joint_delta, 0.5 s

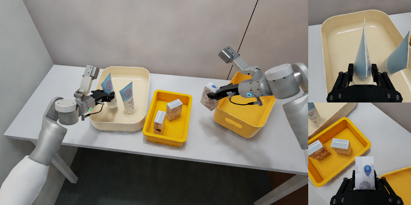R joints 72 47 -50 -81 43 66 37, 594 -182 214, 49 46 -74, 68 -74 -1, 27. L joints -38 38 26 -89 -54 50 8, 638 246 134, 83 -23 -50, -27 -96 0, 36. Camera 69 1 762, 64 5 -76, 8 -100 0

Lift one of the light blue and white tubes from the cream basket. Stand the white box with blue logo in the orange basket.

R535513470571512488485493 L500502501500499496500493
